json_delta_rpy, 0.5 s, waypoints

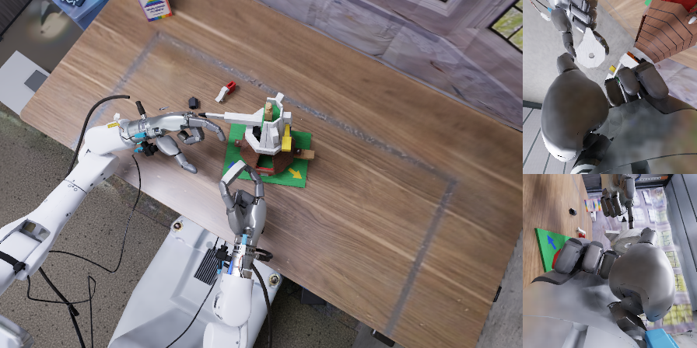R 426 4 217, 40 84 35, -81 16 56, 67, tips -45 -130 239, -45 -213 240, -13 -152 139, 9 -147 136, 26 -157 126. L 447 78 228, -23 -97 -11, 95 -24 19, 82, tips -45 112 242, -46 210 240, -12 143 142, 9 141 144, 23 151 131. Camera 318 -134 956, 20 11 -97, 48 -88 0

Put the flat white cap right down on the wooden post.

{"right": {"position": {"x": -2.2, "y": 9.1, "z": 2.1}, "rotation": {"roll": 1.1, "pitch": -0.4, "yaw": 0.0}, "grip": 0.25, "thumb": {"thumb_x": -0.1, "thumb_y": 0.2, "thumb_z": 0.0}, "index": {"index_x": 0.0, "index_y": 0.1, "index_z": 0.0}}, "left": {"rotation": {"roll": 0.1, "pitch": 0.0, "yaw": 0.1}, "grip": 0.89, "thumb": {"thumb_x": 0.0, "thumb_y": 0.2, "thumb_z": 0.0}, "index": {"index_x": 0.1, "index_y": -0.3, "index_z": 0.0}, "middle": {"middle_x": 0.0, "middle_y": 0.0, "middle_z": -0.1}}}
